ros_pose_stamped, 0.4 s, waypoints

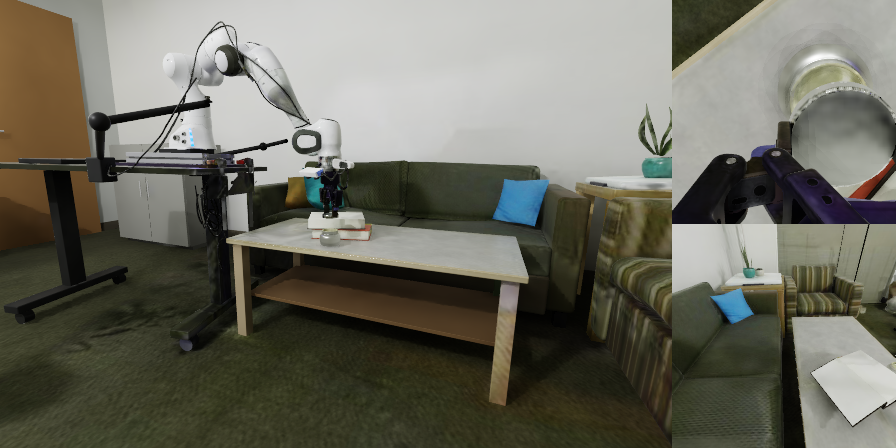R 640 -124 123, 0 0 -100, -69 72 0, 62. Camera 970 -1332 329, -24 95 -19, 97 25 0
pose: {position: {x: 0.6397, y: -0.1244, z: 0.1226}, orientation: {x: 0.373, y: -0.928, z: -0.001, w: 0.001}}
gripper: {position: 0.0624}

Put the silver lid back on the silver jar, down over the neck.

pose: {position: {x: 0.6364, y: -0.1242, z: 0.0975}, orientation: {x: 0.374, y: -0.928, z: -0.001, w: 0.001}}
gripper: {position: 0.0228}
